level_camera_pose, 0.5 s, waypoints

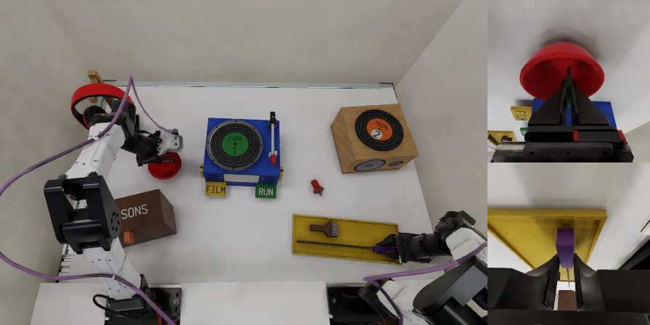R 432 863 104, -17 98 2, -9 1 -100, 18. L -248 820 372, 49 86 10, -14 -4 99, 4. Camera 887, 2 91 41, 100 -2 0
R608716276483598502491501400018 L438705343549586510486496599004

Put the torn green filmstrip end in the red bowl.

R608716276482598501491500400000 L438710341550587506486501599000
